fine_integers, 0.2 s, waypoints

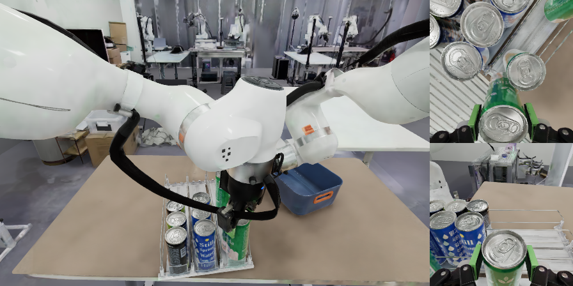R 431 4 155, -15 93 -34, 99 16 0, 53. L 245 -29 162, 9 6 -99, 73 -68 3, 54. Camera -152 17 590, 88 2 -47, 3 -100 0
43114,445,15526,-13205,-15517,-9221,5336,24474,-2942,16226,-28615,-12453,-1696,5407

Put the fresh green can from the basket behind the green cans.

43115,443,15530,-13214,-15523,-9227,1290,26240,-2581,16225,-28636,-12378,-1814,1417
